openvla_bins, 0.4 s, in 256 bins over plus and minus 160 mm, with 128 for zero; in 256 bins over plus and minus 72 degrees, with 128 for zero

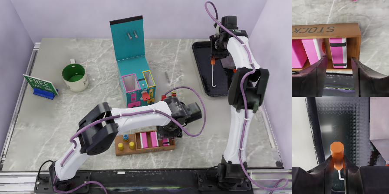R 320 -190 1132, -5 -2 100, 100 -2 5, 16. L 80 158 959, -5 26 96, 99 -8 8, 40. Camera 975, 3 -50 -87

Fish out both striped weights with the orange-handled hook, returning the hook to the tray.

124 128 150 128 128 128 2 126 135 136 127 127 128 112
